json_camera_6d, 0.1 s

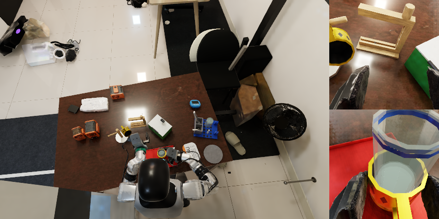R -13 277 1090, -91 -3 41, 23 -86 45, 54. L -142 157 1063, -9 -64 77, 98 -21 -6, 67. Camera 1135, -1 -46 -89
{"right": {"position": [-0.013, 0.277, 1.090], "rotation": [-0.335, -0.504, -0.796, 0.232, -0.863, 0.449], "gripper": 0.054}, "left": {"position": [-0.142, 0.157, 1.063], "rotation": [-0.201, -0.742, -0.640, 0.976, -0.210, -0.064], "gripper": 0.067}}

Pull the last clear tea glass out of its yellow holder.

{"right": {"position": [-0.001, 0.268, 1.102], "rotation": [-0.316, -0.499, -0.807, 0.240, -0.865, 0.441], "gripper": 0.043}, "left": {"position": [-0.109, 0.154, 1.054], "rotation": [-0.106, -0.798, -0.593, 0.990, -0.030, -0.137], "gripper": 0.066}}
